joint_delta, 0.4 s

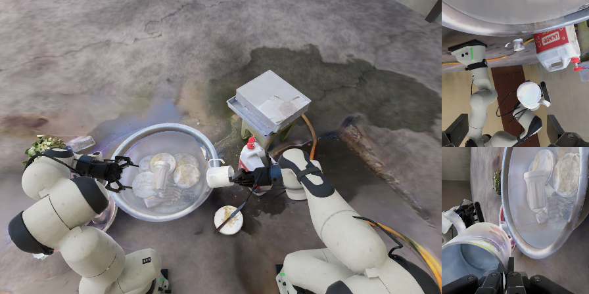R joints 2 -33 11 -163 86 114 -34, 340 -43 336, 11 91 -40, -6 -39 -92, 5. L joints 20 9 18 -124 -48 64 -19, 370 345 334, -17 -97 -18, 95 -21 22, 88. Camera -110 9 1282, 55 -2 -84, -4 -100 0

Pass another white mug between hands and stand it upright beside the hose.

R443439443491358448546495 L508503510544587516537501
